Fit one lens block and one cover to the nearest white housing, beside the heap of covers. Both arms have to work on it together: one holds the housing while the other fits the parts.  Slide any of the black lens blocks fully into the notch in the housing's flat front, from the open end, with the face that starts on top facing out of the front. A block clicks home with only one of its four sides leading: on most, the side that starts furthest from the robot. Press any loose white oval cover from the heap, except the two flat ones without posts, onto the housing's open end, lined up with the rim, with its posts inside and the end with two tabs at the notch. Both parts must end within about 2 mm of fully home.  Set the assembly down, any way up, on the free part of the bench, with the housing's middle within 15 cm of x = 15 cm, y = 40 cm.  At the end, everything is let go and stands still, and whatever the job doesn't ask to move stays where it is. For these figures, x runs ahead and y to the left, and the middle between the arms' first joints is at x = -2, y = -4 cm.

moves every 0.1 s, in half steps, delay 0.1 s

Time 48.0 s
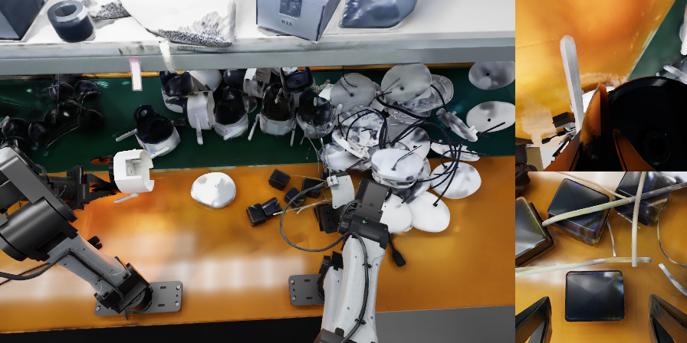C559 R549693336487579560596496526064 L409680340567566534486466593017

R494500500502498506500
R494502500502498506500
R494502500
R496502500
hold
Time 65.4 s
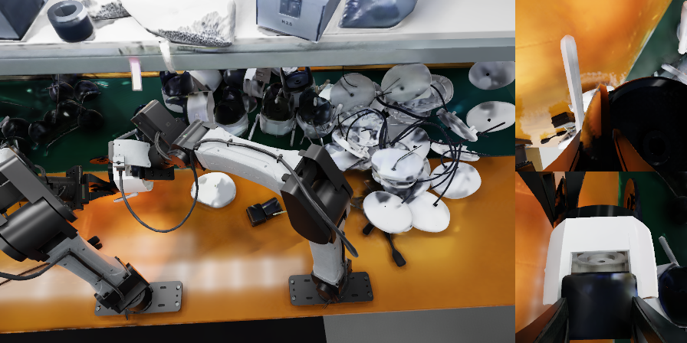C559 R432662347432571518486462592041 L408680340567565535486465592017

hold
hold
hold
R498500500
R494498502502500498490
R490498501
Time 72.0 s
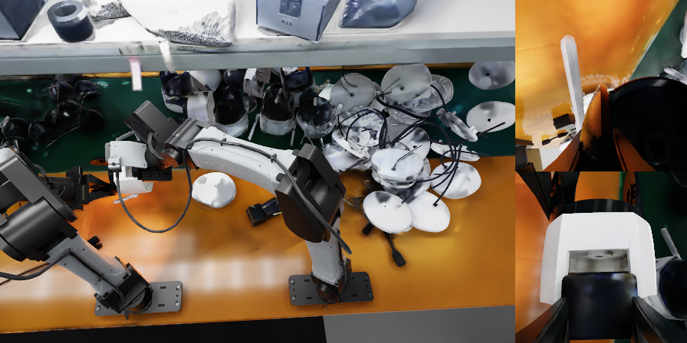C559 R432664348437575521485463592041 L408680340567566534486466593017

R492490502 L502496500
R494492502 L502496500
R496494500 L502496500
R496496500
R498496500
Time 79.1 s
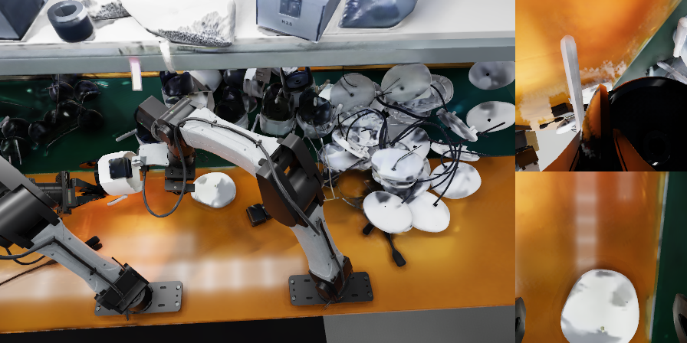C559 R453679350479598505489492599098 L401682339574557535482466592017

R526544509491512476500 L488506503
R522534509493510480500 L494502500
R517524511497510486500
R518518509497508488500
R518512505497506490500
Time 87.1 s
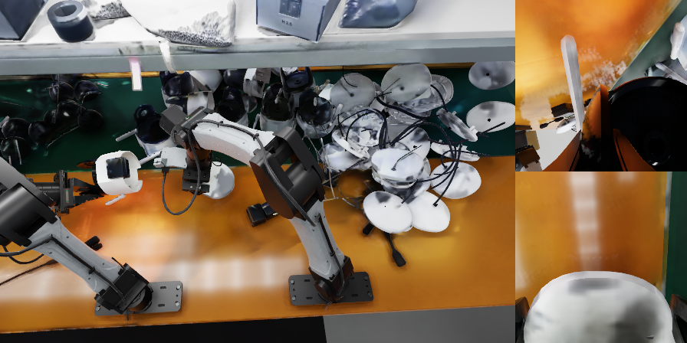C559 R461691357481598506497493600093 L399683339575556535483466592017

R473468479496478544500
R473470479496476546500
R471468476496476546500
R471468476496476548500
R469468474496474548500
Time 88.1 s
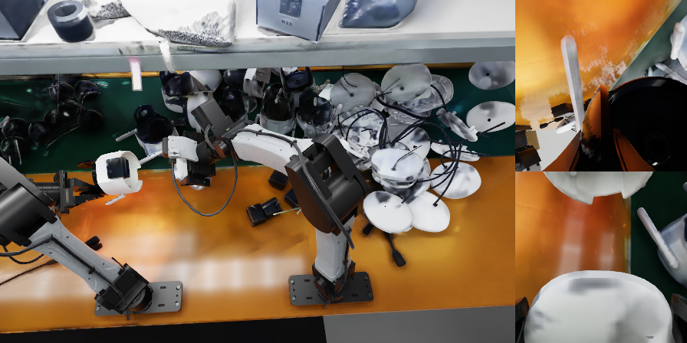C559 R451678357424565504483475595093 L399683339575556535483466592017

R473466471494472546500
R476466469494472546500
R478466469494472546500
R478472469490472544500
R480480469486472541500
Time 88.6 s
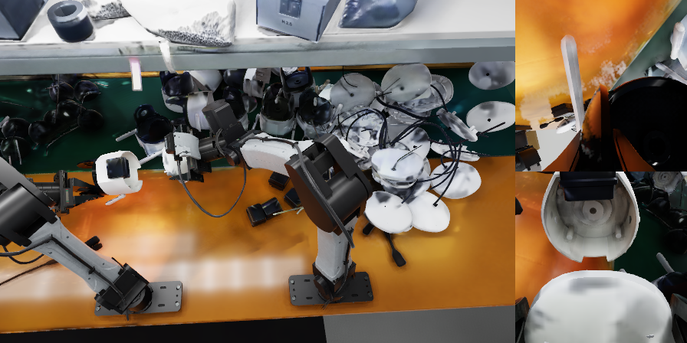C559 R446669357408539498481461590093 L399683339575556535483466592017

R473500471482476531500
R471528472475480517500
R471540474474482507500
R475538477476486501500
R475536479480488499500
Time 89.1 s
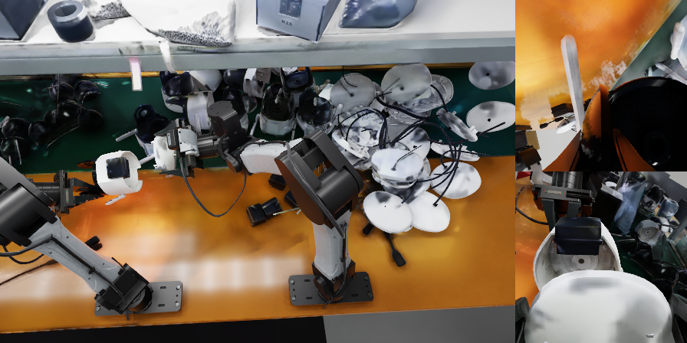C559 R441663356402516490483455588092 L399683339575556535483466592017

R473534479482490497500
R471538480484490495500
R469534484486492495500
R467530488490492495500
R472522493492494498500
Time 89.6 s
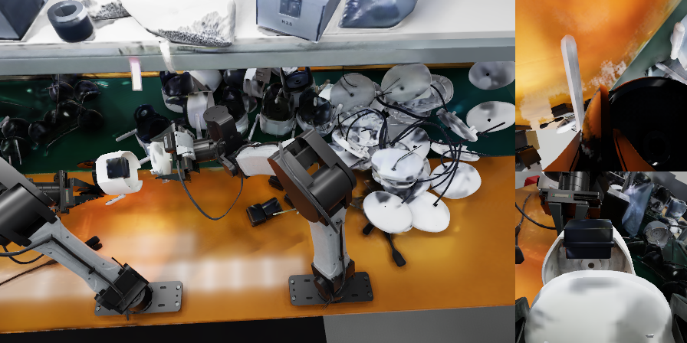C559 R439665354402516487481459589092 L399683339575556535483466592017

R476518497492496498500
R480516499492496498500
R480516499494496498500
R480516499494496498500
R480516499494496498500
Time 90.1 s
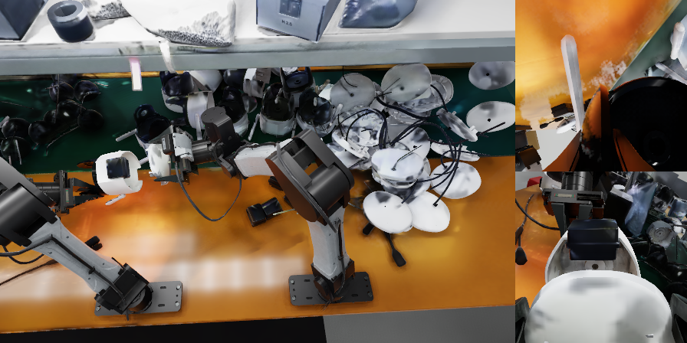C559 R438666353402516486480459589092 L399683339575556535483466592017

R486514497494498498500
R492508498
R496502500
hold
hold
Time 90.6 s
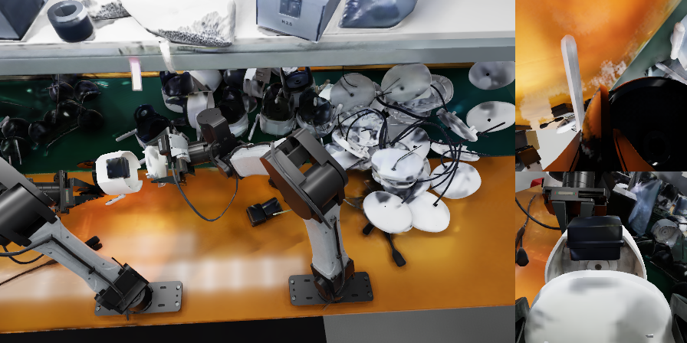C559 R436667353403517484479462590092 L399683339575556535483466592017

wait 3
R492502498
R484502495502498500500
R480502495
R478502495
R480502495504500500500
R480502497
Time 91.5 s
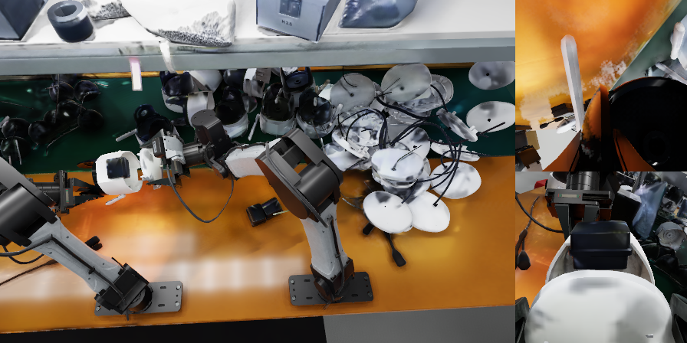C559 R432668351403517482477461589092 L399683339575556535483466592017

R478502497
R478502497504502500500
R480502497
R482502499
R484500503
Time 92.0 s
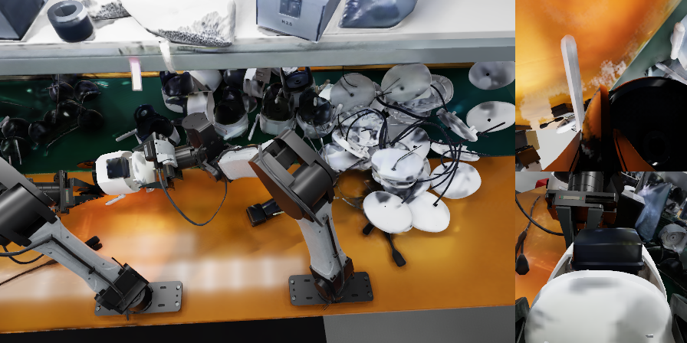C559 R428669349403517482476460589092 L399683339575556535483466592017

R484502503
R482502503
R482502501
R482502501
R482502499
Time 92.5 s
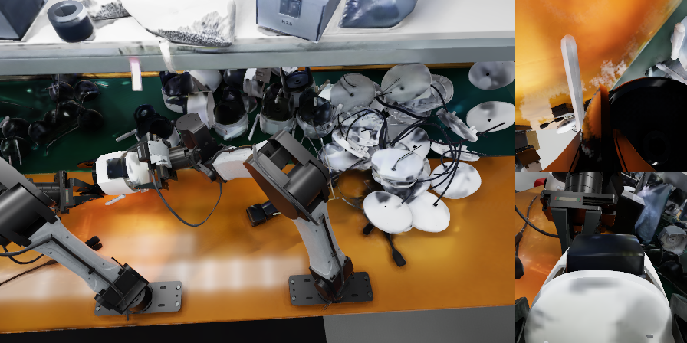C559 R424669349403517482476460588092 L399683339574557535482466592017

R478502499
R476502499
R478504499
R482506497 L502500502
R480506497
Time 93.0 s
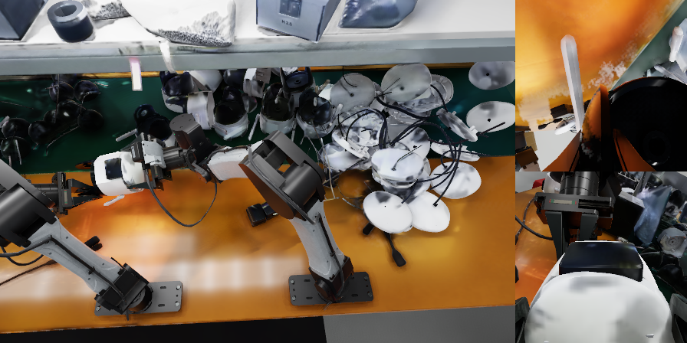C559 R421669349403517482477459588092 L399683339574557536481466592017

R482506497
R484508493
R486508491
R486508491
R486508491
R486508491
R486508491 L504500498
R486508491
R486508491
R492508492502500498514
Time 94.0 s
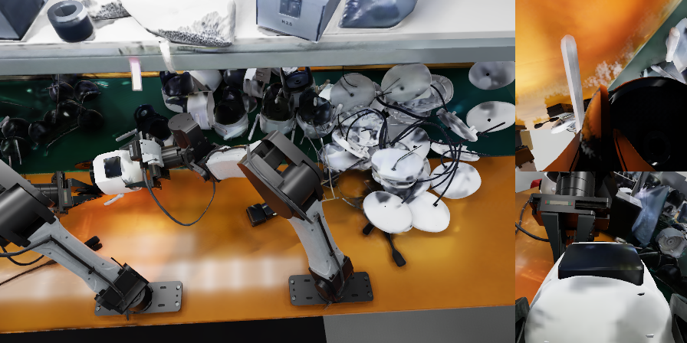C559 R420668350403516483477459588092 L398683339574556537479466592017

R498506494502500498507
R510504495500500498505
R528502503
R542500506
R552498507
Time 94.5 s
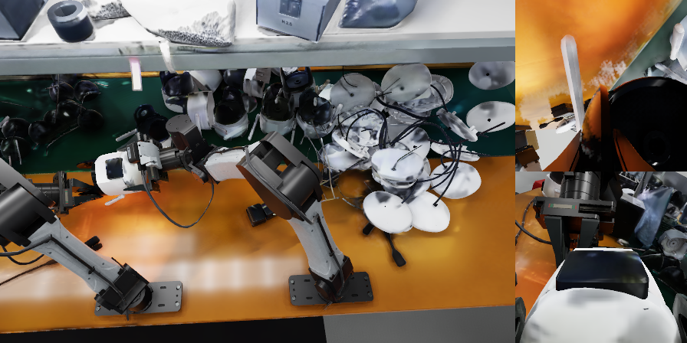C559 R420669348403517482477460588098 L399683339575556535482466592017

R570482506 L496494500500498508490
R580466500 L492486500499498516490
R590452497506496504500 L488480497496498530490
R596446495506496504500 L486472495496498538490
R585456492506496504500 L490474491494498534490
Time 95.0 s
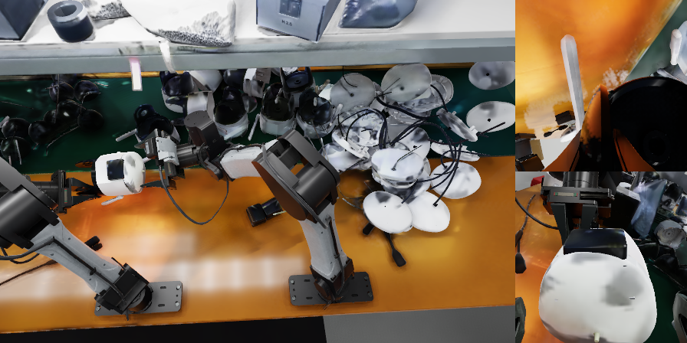C559 R433666351403518484478461590098 L397681339567565535488463592017

R581462490504494502500 L489476487490496536490
R581468488504494502500 L485478485488496541490
R575470488504494502500 L483474483487496549490
R565470487506494504500 L483472481487496551490
R545480484504494502500 L481476479487494551490
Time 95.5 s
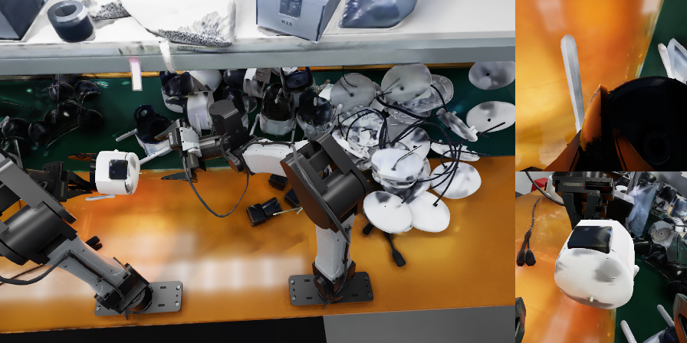C559 R445660352403517484478461589098 L395674339546583532500464593017

R531490484 L479482479487494553490
R523496485 L475486479487492553490
R521496487 L473488477487492555490
R521496487 L471490476487490555490
R521496489 L469492476487490557490
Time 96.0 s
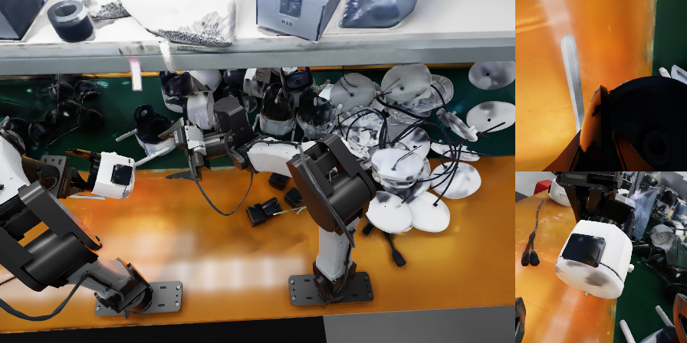C559 R447659352403517483477460589098 L394669337520594529512469594017

R516494491 L465496476487490557490
R510496495 L463498474489490560490
R504500496 L461500474489488560490
L459500474489488562490
L455502474491486564490
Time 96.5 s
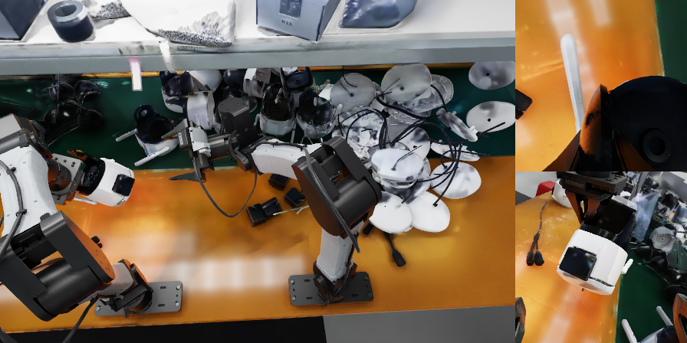C559 R449658350403517482476459588098 L393669336488596525524478595017

L453502472491486564490
L452500469491486566490
L451498471490486568490
L451496471493484566490
L452496469495484566490
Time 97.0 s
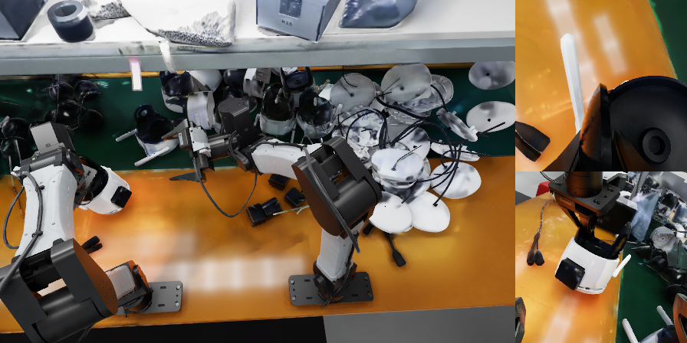C559 R449658350403517482476459588098 L391673334455586522533493594017

L454496470495484558490
L460496470495484550490
L463490474496484540490
L469490478498486530490
L471494480499486524490
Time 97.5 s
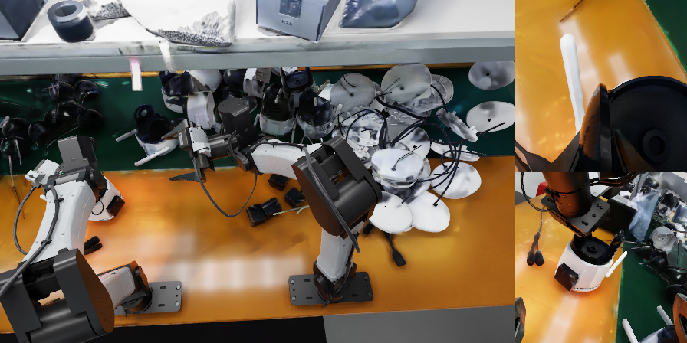C559 R449658350403517482476459588098 L389677333438576521532500595017

L475498483499488520490
L479504481499488518490
L481504481497488516490
L483502479495490514490
L483502479495490512490
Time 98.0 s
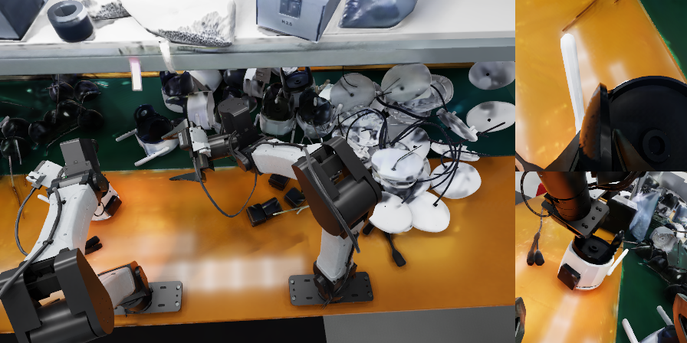C559 R449658350403517482476459588098 L387677333435573521531500595018

L483502479495490512490
L483502479495490512490
L483502479495490512490
L485502479495490510490
L489500481495492510490
L491500486496492508490
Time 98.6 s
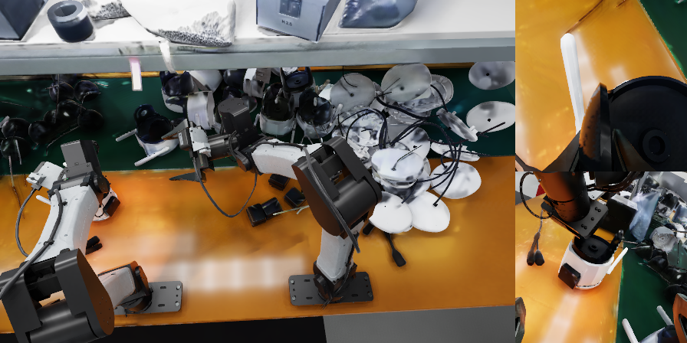C559 R449658350403517482476459588098 L387677332432571520529501596018

L493500488496494506490
L494500492
L498500496
hold
hold
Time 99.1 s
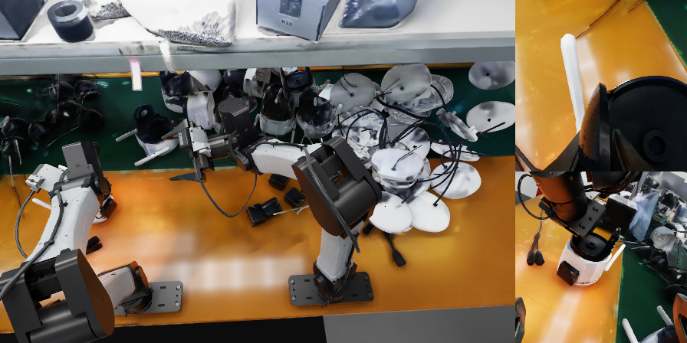C559 R449658350403517482476459588098 L386677331430569518527503596018

hold
L500502502498500498531
L500500502500500498531
L500498506502502498522
L503494512506504498500
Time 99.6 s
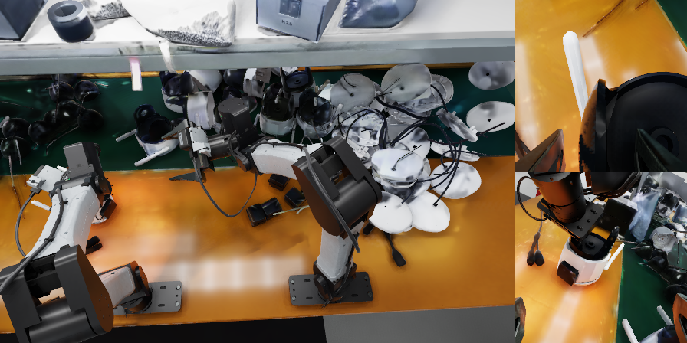C559 R449658350403517482476459588098 L385678330429569514526506596047

L503494512506504498500
L503494510506502498500
L502494508506502496500
L502496508506502498500
L516478505506502498500
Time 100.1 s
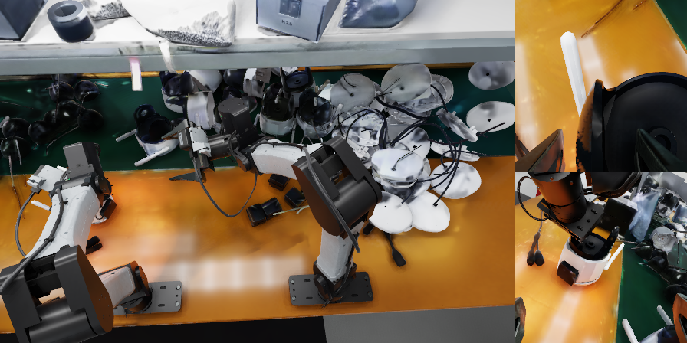C559 R449658350403517482476459588098 L386678330430570516527505596047

L528464499
L544436496
L550408503512496503500
L548400502516494507500
L542404504518490507500
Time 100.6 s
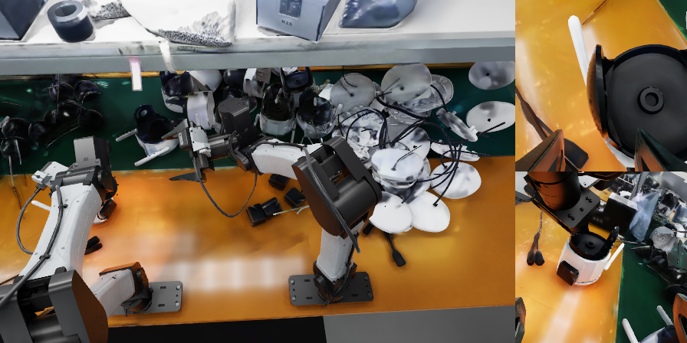C559 R449658350403517482476459588098 L394671327433573514531510594047

L532424504518488507500
L522438505518488507500
L510460507514490507500
L502474508512492505500
L498482506508494504500
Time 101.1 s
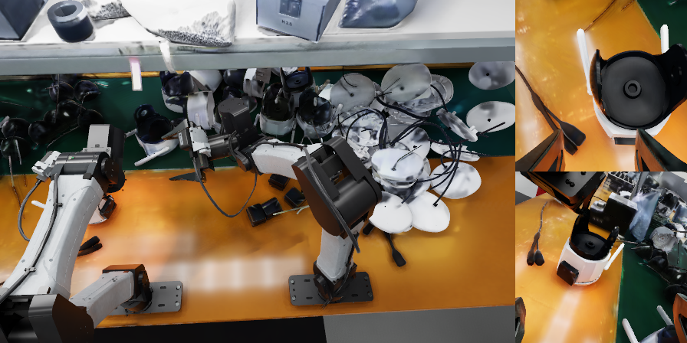C559 R449658350403517482476459588098 L401660327432571517529505596047

L496484504504496504500
L498484506504496504500
L498484506504496504500
L498488504
L498494502
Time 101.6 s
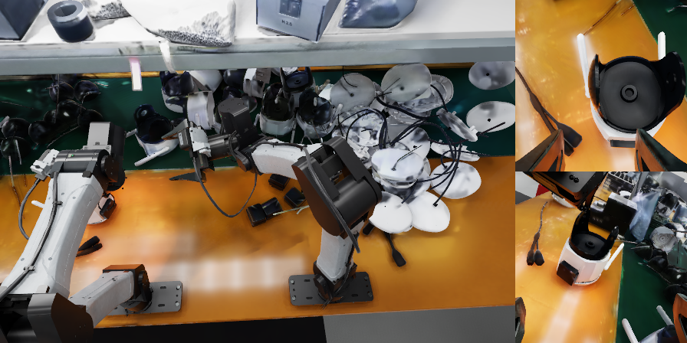C559 R449658350403517482477459588098 L401658328431570517527503596047

hold
hold
hold
hold
hold
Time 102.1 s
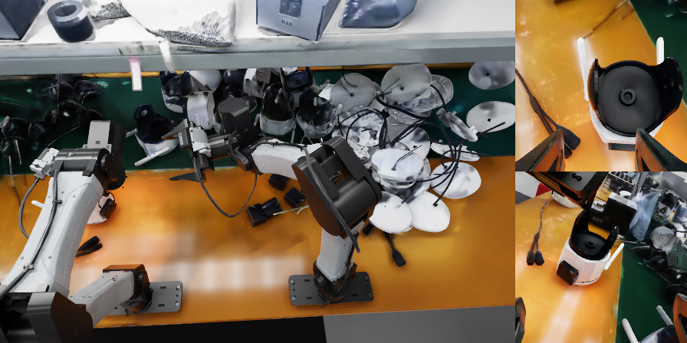C559 R449658350403517482477459588098 L401658328430569517526503596047

hold
hold
hold
hold
hold
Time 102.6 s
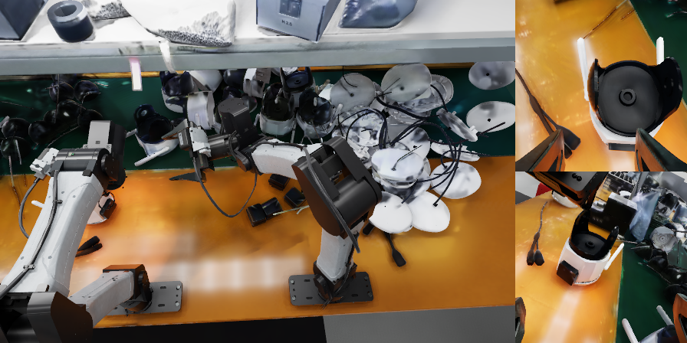C559 R449658350403517482477459588098 L401658328430569517526503596047

hold
hold
hold
hold
hold
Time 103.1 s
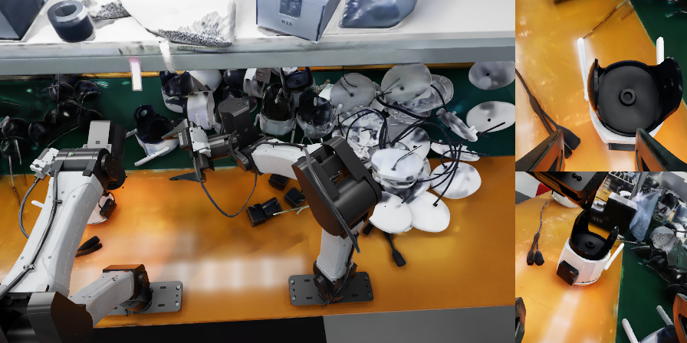C559 R449658350403517482477459588098 L401658328430569517526503596047

done
